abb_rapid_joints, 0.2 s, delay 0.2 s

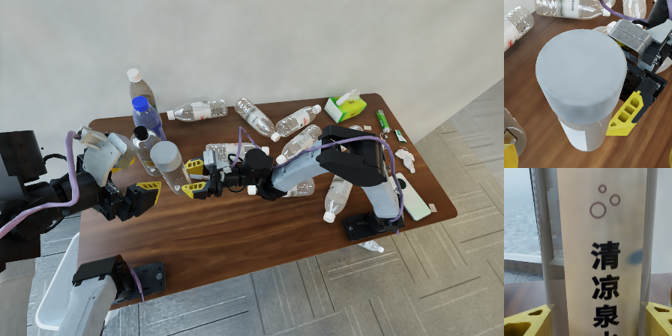R joints 63 134 66 74 -22 2, 202 178 139, 7 99 9, 100 -7 0, 42. L joints 1 40 53 -64 46 37, 165 249 269, 46 -71 -53, -82 -57 6, 79. Camera -69 145 687, 43 -23 -87, -24 -96 13
T_ROB_R: MoveAbsJ [63.3,133.6,65.7,73.9,-22.2,2.2], vmax, fine, tool0;
T_ROB_R: g_MoveTo 41.7;
T_ROB_L: MoveAbsJ [1.1,39.7,53.0,-63.6,46.4,37.0], vmax, fine, tool0;
T_ROB_L: g_MoveTo 78.7;

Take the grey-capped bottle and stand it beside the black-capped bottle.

T_ROB_R: MoveAbsJ [63.3,133.5,65.6,75.5,-22.7,2.1], vmax, fine, tool0;
T_ROB_R: g_MoveTo 35.9;
T_ROB_L: g_MoveTo 79.2;
